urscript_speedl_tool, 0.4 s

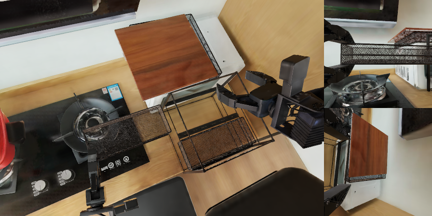R 275 500 299, -37 59 72, 89 0 46, 103. L -123 735 108, -18 -2 98, -4 100 2, 48. Camera 906, 14 92 36, 99 -15 0

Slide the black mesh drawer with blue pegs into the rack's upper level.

speedl(in_tool([0.000, 0.000, 0.000, 0.00, 0.00, 0.00]), a=5) # right
rq_move(0) # right
speedl(in_tool([0.100, 0.003, 0.022, 0.02, 0.03, -0.02]), a=5) # left
rq_move(241) # left
